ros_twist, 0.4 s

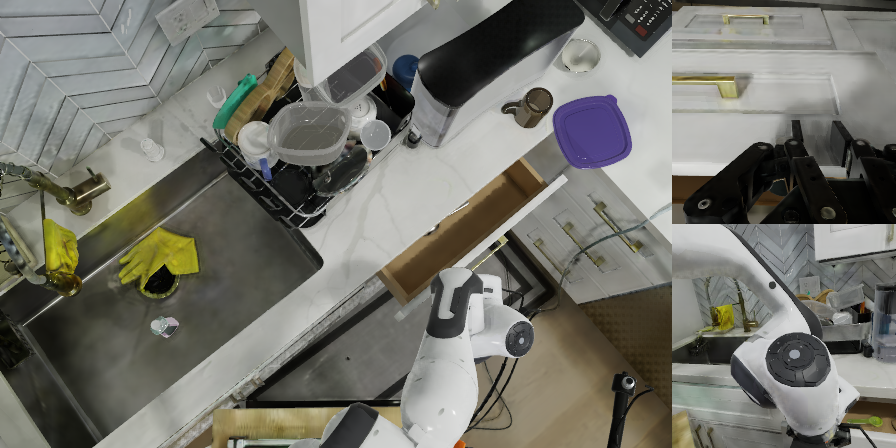R 408 -254 166, 35 24 -90, -61 79 -3, 30. Camera 256 -7 1642, 21 0 -98, 0 -100 0

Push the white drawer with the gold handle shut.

twist: {linear: {x: 0.096, y: 0.077, z: -0.005}, angular: {x: 0.18, y: -0.21, z: -0.01}}
gripper: {position: 0.030}
